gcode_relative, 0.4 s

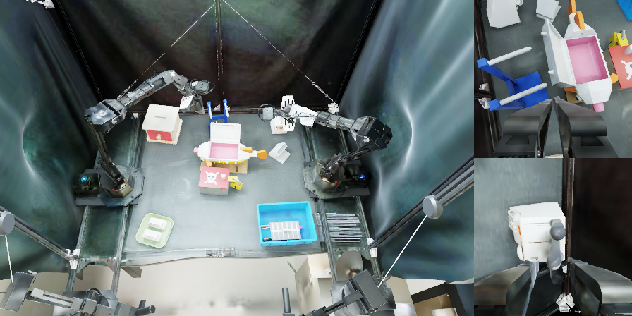R 260 -292 176, 59 1 -81, 81 -1 59, 30. L 248 86 229, -17 -53 -83, -96 28 2, 0. Camera -690 -14 1340, 53 -3 -85, -4 -100 1

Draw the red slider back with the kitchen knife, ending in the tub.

T1 G91 G1 X10.2 Y0.0 Z-15.5 A0.0 B0.0 C0.0 S29.9
T2 G91 G1 X-0.7 Y-0.1 Z0.1
